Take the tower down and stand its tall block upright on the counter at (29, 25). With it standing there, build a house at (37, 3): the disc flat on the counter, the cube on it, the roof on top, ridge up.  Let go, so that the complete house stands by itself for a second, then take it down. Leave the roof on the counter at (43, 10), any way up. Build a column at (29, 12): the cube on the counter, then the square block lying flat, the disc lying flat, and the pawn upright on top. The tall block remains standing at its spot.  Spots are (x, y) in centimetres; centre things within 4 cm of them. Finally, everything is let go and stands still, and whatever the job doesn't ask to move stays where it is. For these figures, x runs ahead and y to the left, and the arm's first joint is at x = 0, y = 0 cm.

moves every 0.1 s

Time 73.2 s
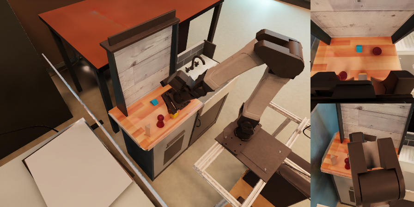C550 R522670387460580545575500566054

R492453513503502508504
R503457526501505503500
R505471550499506499512
R502478568497505498509
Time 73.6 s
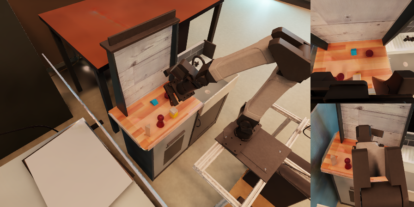C550 R526662396466581547581500559066

R493495567496498496500
R489513557494492495500
R483520536496488498500
R478518524501487503500
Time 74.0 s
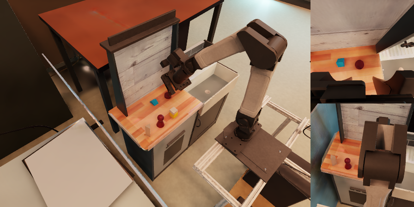C550 R525669412472586542580498559067

R479504514503489505500
R486495509502492504500
R491493506501495502500
R491492507501496503500
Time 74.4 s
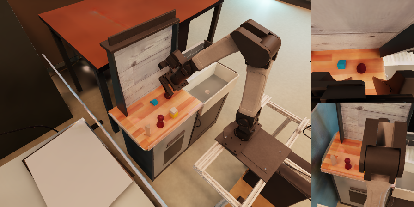C550 R523671413468585541577498564067

R492492507501497503500
R492492507501497503500
R493492508501498502500
R495494507
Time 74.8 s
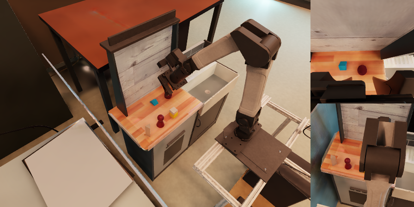C550 R521669415465584541575499566067

R498497503
hold
R502501499
hold
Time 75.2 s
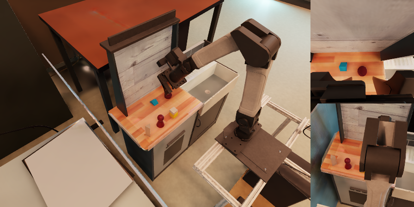C550 R521669415464584541575500566067

hold
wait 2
R500510500
R501520500500501499500
R499527502500501500500
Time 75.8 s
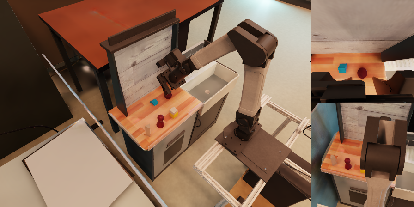C550 R519671417464583542575500566067

R500531501501501500500
R499525503502501501500
R500521502502501501500
R504515498
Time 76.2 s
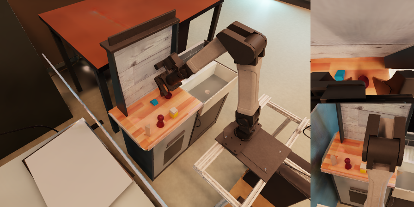C550 R515676420460580545575500566067

R508512495
R510510493
R510510493
R510510493
R510510493
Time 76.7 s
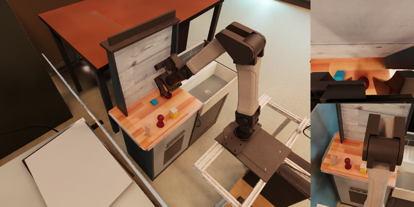C550 R515677420460580545575500566067

R509508493
R505504496
R502501499
hold
